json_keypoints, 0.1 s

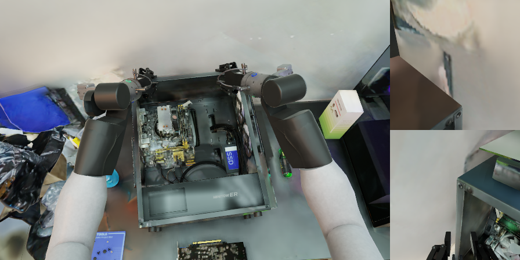R 663 -77 279, 69 43 -58, -62 -5 -78, 28. L 687 123 250, 73 -32 -61, 65 4 76, 12. Camera 138 32 878, 50 -3 -86, -6 -100 0
{"right": {"points": [580.2, -129.3, 348.3, 678.1, -76.0, 297.9, 648.6, -78.3, 260.7]}, "left": {"points": [599.8, 161.1, 322.4, 697.7, 123.3, 262.1, 676.9, 122.2, 237.5]}}

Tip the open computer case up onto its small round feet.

{"right": {"points": [585.4, -129.4, 345.4, 683.1, -76.1, 294.8, 654.5, -78.5, 258.4]}, "left": {"points": [602.2, 163.7, 331.1, 698.0, 126.7, 268.3, 685.4, 125.8, 252.8]}}
